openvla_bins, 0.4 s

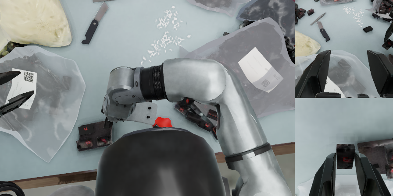R -81 32 654, -15 13 98, -20 97 -16, 22. L -266 -29 550, 74 -47 48, 60 79 -16, 48. Camera 698, 0 -16 -99

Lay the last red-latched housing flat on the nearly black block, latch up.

120 139 124 127 122 96 27 128 128 128 128 128 128 153
